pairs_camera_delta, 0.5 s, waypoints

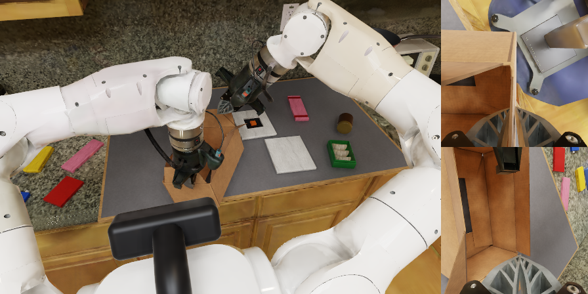R 3 -96 734, -56 46 69, -74 -65 -18, 0. L -76 98 721, -2 73 69, -30 65 -70, 3. Camera 735, 0 -72 -69

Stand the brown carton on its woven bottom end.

R: position x=-23 y=+17 z=-19 rotation rx=+13.8 ry=-4.4 rz=-16.1 | L: position x=-50 y=-4 z=+16 rotation rx=+5.6 ry=+5.5 rz=+19.7 grip=-3
